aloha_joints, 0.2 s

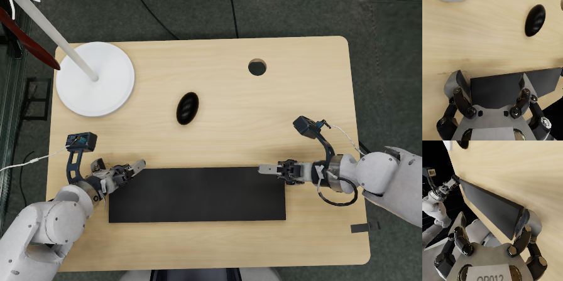R joints -162 55 100 -91 77 -33 23, 392 -163 59, 11 76 -64, -1 -64 -77, 112. L joints 92 -54 -65 -107 26 24 -41, 417 191 35, 54 -35 -76, 3 -90 43, 112. Camera 313 -27 873, 19 1 -98, -1 -100 -1
[1.609, -0.938, -1.135, -1.865, 0.454, 0.426, -0.722, 0.89, -2.827, 0.960, 1.737, -1.596, 1.347, -0.584, 0.410, 0.89]

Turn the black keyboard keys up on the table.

[1.570, -0.931, -1.144, -1.908, 0.438, 0.445, -0.777, 0.87, -2.765, 0.961, 1.749, -1.614, 1.391, -0.570, 0.468, 0.87]
